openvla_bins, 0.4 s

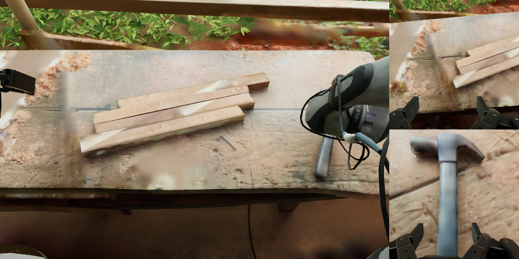R 450 -9 970, 11 32 94, 92 32 -21, 77. L -357 -79 571, 2 9 100, 100 8 -3, 89. Camera 828, 0 -55 -84

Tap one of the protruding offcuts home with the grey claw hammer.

128 127 129 128 128 128 104 128 128 128 128 128 128 255
